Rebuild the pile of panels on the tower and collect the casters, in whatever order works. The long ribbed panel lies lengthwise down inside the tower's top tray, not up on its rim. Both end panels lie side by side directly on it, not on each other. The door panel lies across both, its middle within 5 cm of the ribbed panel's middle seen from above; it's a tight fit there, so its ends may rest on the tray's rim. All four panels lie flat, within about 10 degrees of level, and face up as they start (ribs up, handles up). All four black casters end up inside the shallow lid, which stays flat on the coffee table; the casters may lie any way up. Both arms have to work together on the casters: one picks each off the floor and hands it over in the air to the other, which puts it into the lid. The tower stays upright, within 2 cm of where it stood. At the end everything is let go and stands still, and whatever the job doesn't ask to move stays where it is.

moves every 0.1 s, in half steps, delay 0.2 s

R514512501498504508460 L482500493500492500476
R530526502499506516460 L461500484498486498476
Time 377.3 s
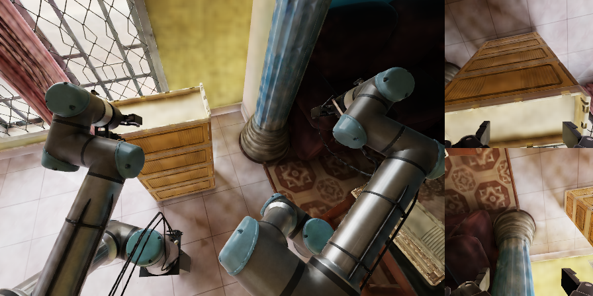C558 R595650383496588547400500492087 L415651373496588548400499495088

R562552503502514534460 L422500468498468498476
R590576503503520550490 L387500454498456496490
R614594502511530567460 L361498441498442496488
R630604501520538581464 L342498432500436498500
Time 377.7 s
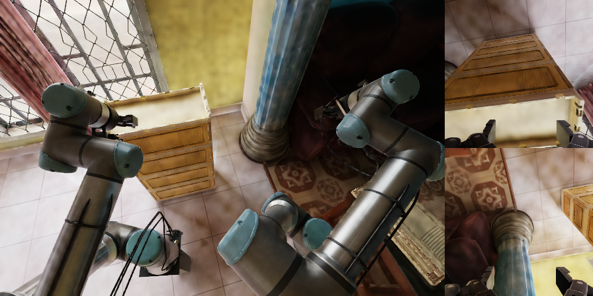C558 R599654383490588547401491495063 L409651370493588546401499487063

R640604499533548590477 L334498424500430498500
R644600495541554594479 L330498421502428500500
R642592491551562594486 L329496417504428502500
R640586487555568591500 L331496417506428504500
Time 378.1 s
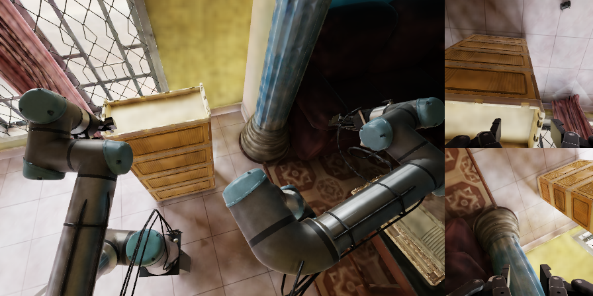C558 R612666383472579554408462506035 L393651364483589543407500464064

R635578481559574587500 L354496425506438504500
R631574477558578583500 L377496436506446504500
R629570471558582581500 L416498456504464504500
R626570465556584577500 L449498473502476502500
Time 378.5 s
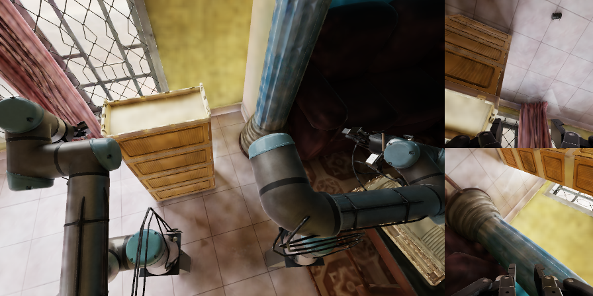C558 R629677382464552578433428516026 L373651354471588538421500439064

R624570458554588575500 L471500485502488502500
R622570452552590573500 L486500493500494500500
R621574444548594572500 L494500496
R621578436544598570500
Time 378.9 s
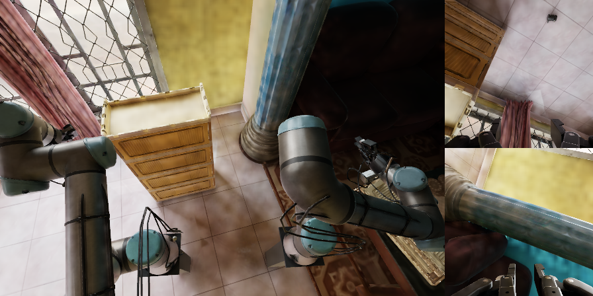C558 R643685379482521596466407514026 L365650350465587535429500430064

R620588424536600570500
R620596412530604569500
R619608394519604567500
R618620378509606568500
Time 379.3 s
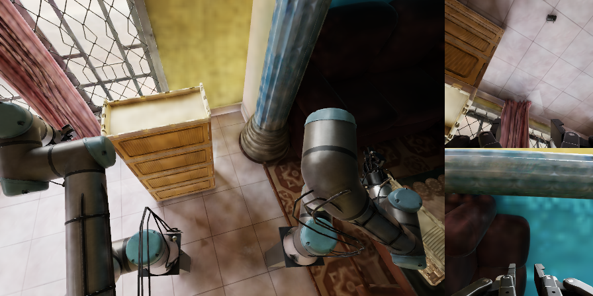C558 R658694372518502598499400502026 L364651349465587535430500429064

R613634356495604564500
R608644338483602563500
R595650321469594558500
R584652307459586552500
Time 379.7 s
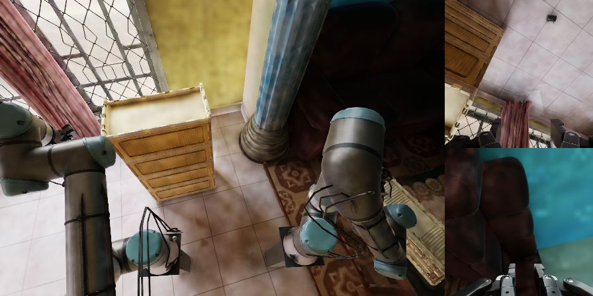C558 R673707358558507581525404490026 L365651349465587535430500429064

R570648296446576549500
R557642287438568545500
R545628289436556541500
R534614296436546537500
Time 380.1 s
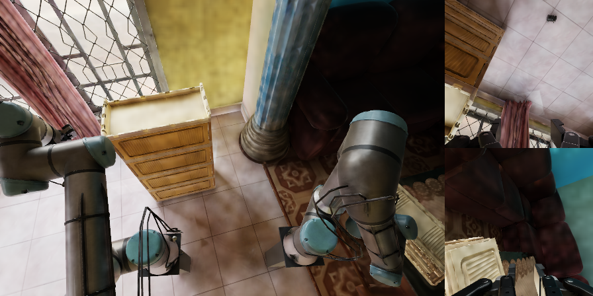C558 R685725335579533551542410492026 L365651349465587535429500429064

R523590329446534531500
R515570359455526524500
R509546405469516518500
R505528442481510511500
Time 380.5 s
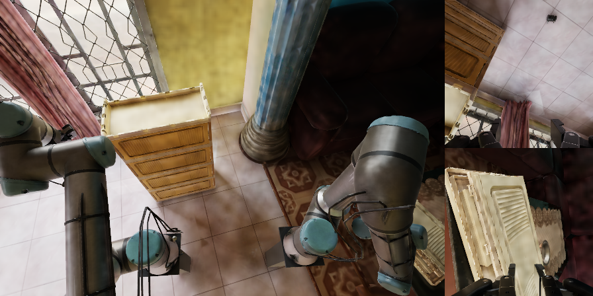C558 R690739312580555523556417504026 L365651350465587535429500429064

R502514468490506507500
R501508484494502502500
R500504494
hold
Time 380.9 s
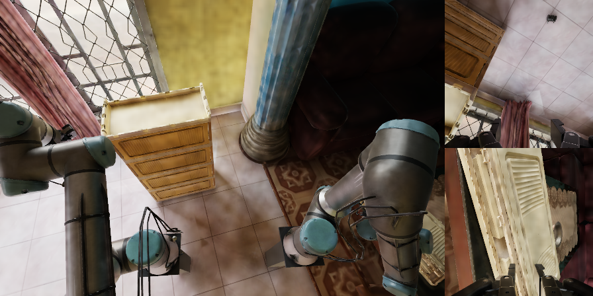C558 R690743303578561513561421509026 L365651349465587535429500429064

hold
hold
hold
hold
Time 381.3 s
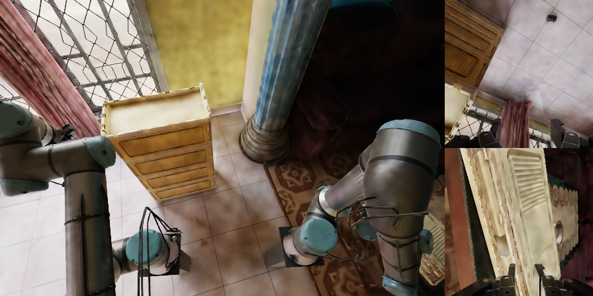C558 R690744302578562512561421510026 L365650350465587535429500429064

R510512501503496490500
R522524503507490478500
R536540504510484463500
R546552506512478451500
R550558505513476445500
R550560507513476443500
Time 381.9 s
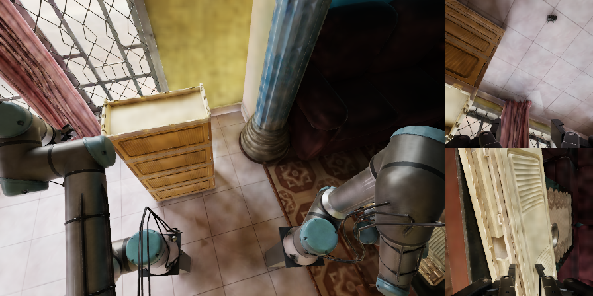C558 R693746302582555516554416510026 L365651350465587535429500429064

R548558508513476445500
R546556508511476447500
R551550511510480455500
R555544515508482462500
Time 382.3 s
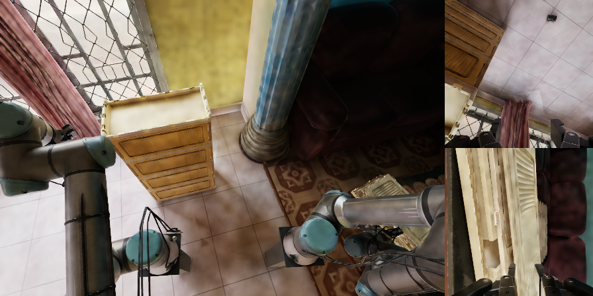C558 R700754302590533527532406510026 L365651350465587535429500429064

R559532521507486474500
R563520527505490484500
R564510529503494490500
R564504529
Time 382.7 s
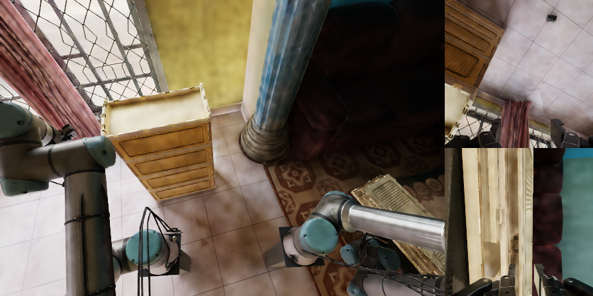C558 R706759304592517535515402508026 L365651349465587535429500429064

R549502522
R533500516
R518494509
R510488505
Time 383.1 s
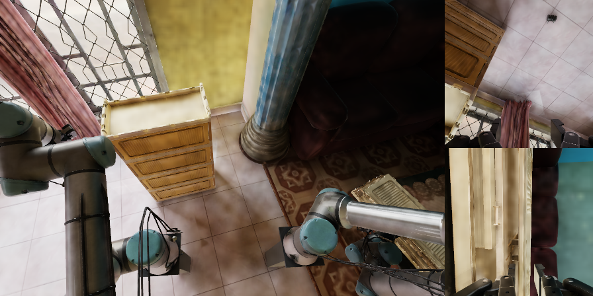C558 R713760307592514536512401507026 L365651349465587535429500429064

R506482504500500500474
R504478502500500500474
R502482502500500500474
R502484502
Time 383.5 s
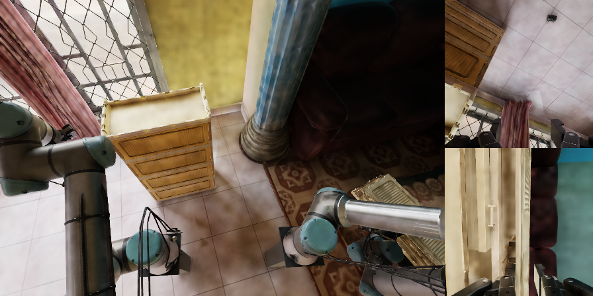C558 R715759308592514536512401507026 L365651349465587535429500429064

R500488502500500500484
R500492502500500500491
R500468502500500500491
R500444502500500500491
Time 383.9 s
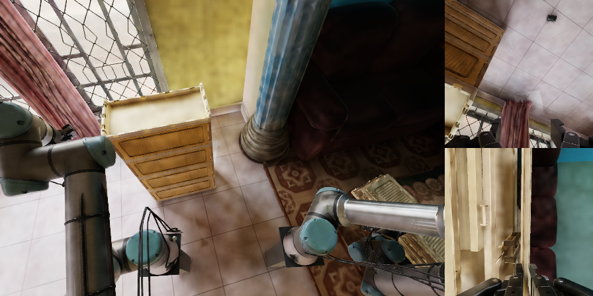C558 R715757308592514536512401507009 L365651349465587535429500429064

R500420500
R500404502
R500422502
R500444502
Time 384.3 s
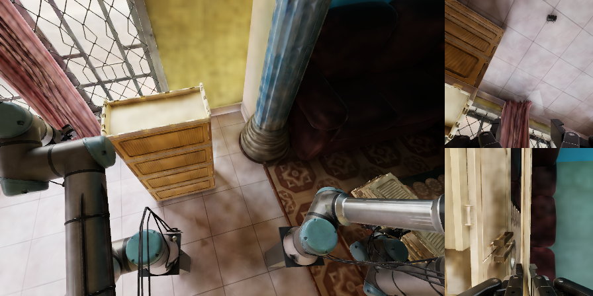C558 R715752308592514536512401507010 L365651349465587535429500429064

R500468502
R500484502
R500492502
hold
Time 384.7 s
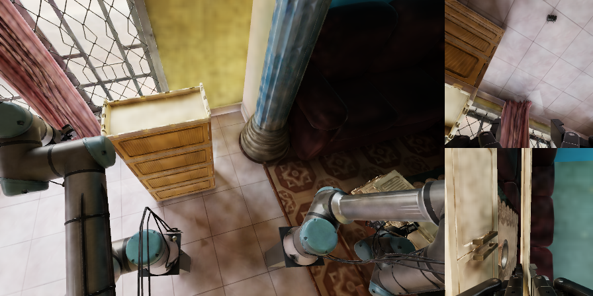C558 R715744308592514536512401507009 L365651349465587535429500429064

hold
R500506500
R500506498
R500506498
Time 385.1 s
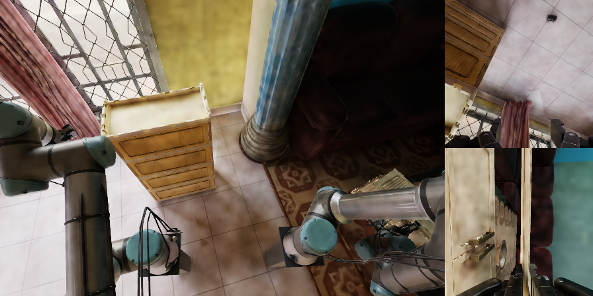C558 R715742308592514536512401507009 L365651349465587535429500429064

R500504498
hold
hold
hold
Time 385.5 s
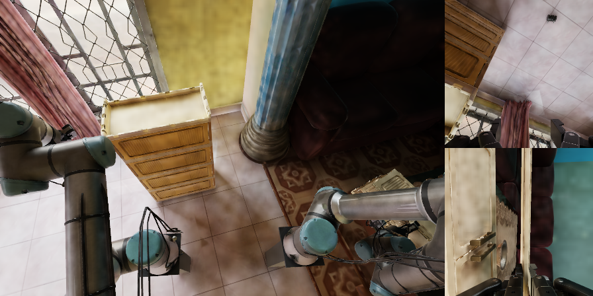C558 R715743308592514536512401507009 L365651349465587535429500429064

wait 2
R495492518498504502491
R488484537498508504491
R468468574498516506491
R451456603498522506491
R430444622498524506491
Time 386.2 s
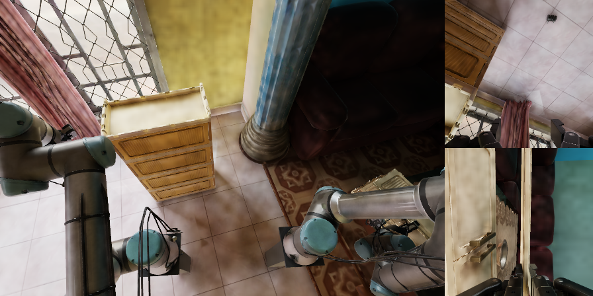C558 R714743309593515535513401508009 L365651349465587535429500429064

R415438633498524504491
R399434635500520502491
R389432634500516500491
R377430633500510498491
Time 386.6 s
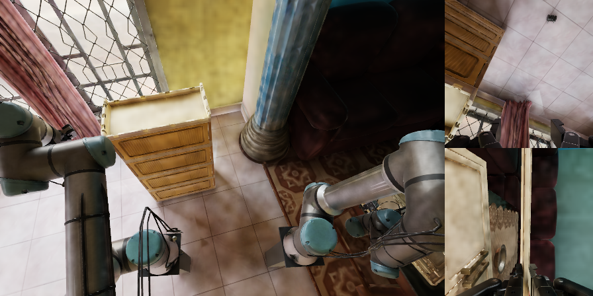C558 R708737323595518526516402507009 L365651349465587535429500429064

R370430629500508498491
R360428625500502498491
R354428622
R348426618502494500491
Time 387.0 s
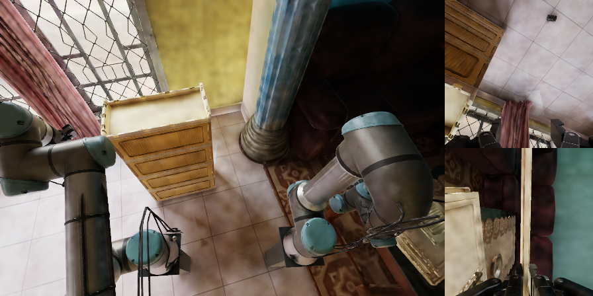C558 R694729339596518521517402507009 L365651349465587535429500429064

R340424616502492500491
R332422613502486500491
R323420611500484500491
R313416610500480500491
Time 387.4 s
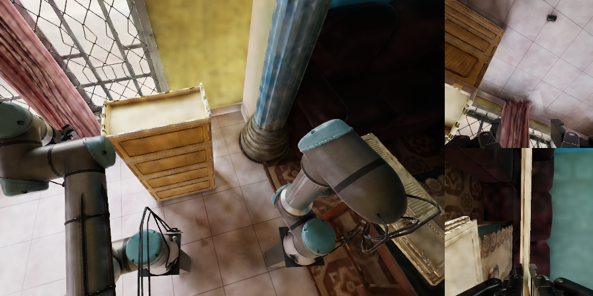C558 R676720354596517522516402507009 L365651349465587535429500429064

R305414608500476502491
R295410607500470502491
R287406603500466502491
R279404600498462502491
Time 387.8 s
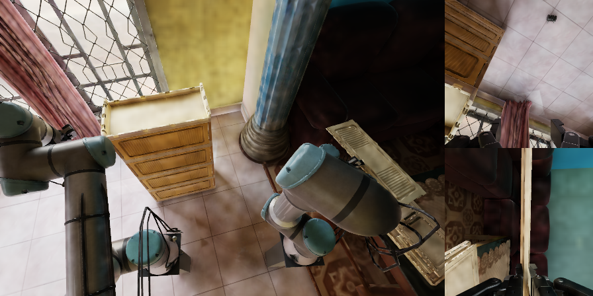C558 R655710368594518530516402508009 L365651349465587535429500429064

R273404594498460502491
R268402588498458502491
R264404584498456502491
R262404578498454502491
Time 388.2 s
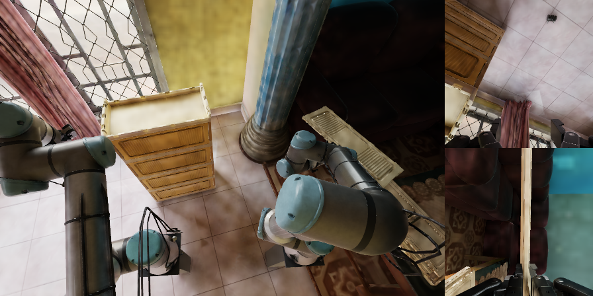C558 R629699381588519544516402511009 L365651349465587535429500429064

R259406572500454500491
R257406567500452500491
R255408563500452500491
R253412557500452500491
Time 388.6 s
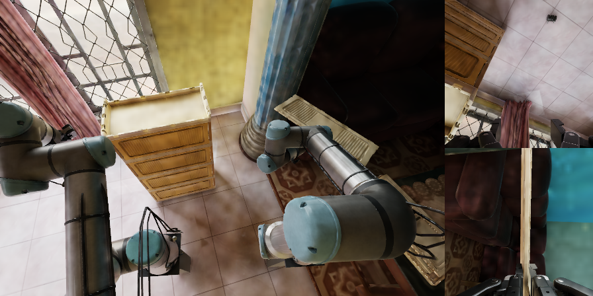C558 R601688391578520559514402515009 L365651349465587535429500429064

R250414551500452502491
R248418545500454502491
R246420541500454502491
R243424535502456504491
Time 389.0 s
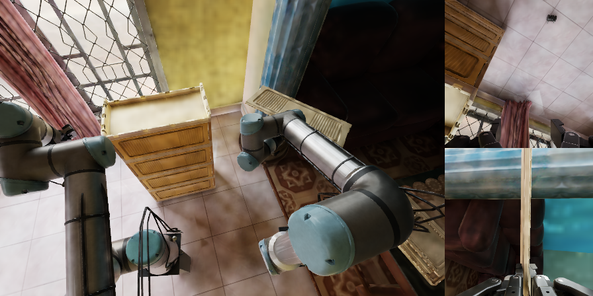C558 R571677399565521574511402518009 L365651349465587535429500429064

R243428531504458504491
R241434527504458506491
R239438523504460506491
R237446518502460502491
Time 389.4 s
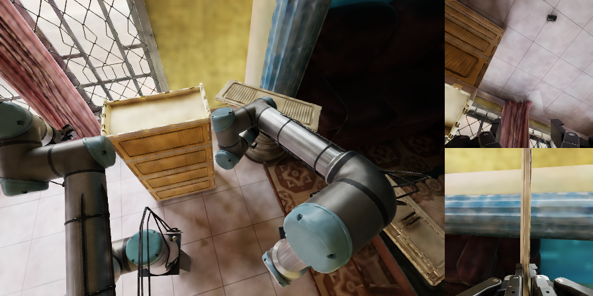C558 R537667404548521585509402519009 L365651349465587535429500429064

R236454514502460498491
R234464508500460496491
R234472504500460494491
R232482500500460496491
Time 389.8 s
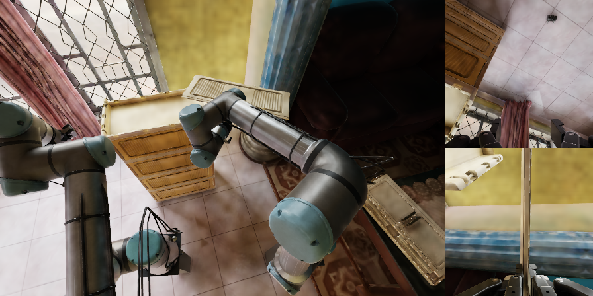C558 R510661407534520592507402519009 L365651349465587535429500429064

R232490498500460496491
R231500494498458498491
R231510490498458500491
R243520487496456500491
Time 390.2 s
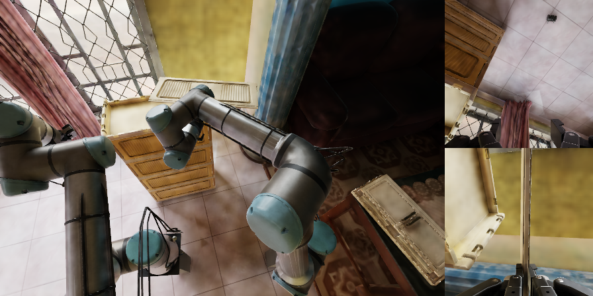C558 R478658408519520596502402520009 L365651349465587535429500429064

R255528485494456500491
R299530484492462498491
R337530484492468496491
R391522488494478498491
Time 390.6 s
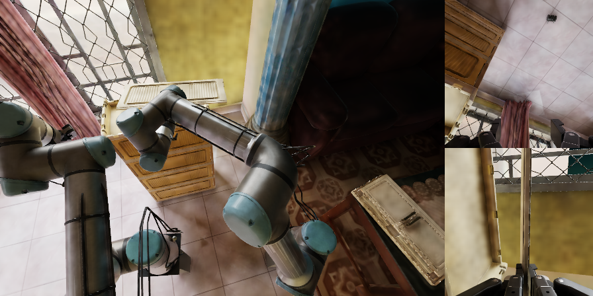C558 R447660407502521598498402521009 L365651349465587535429500429064

R433516491496486498491
R464510494498492498491
R480506495
R490504497
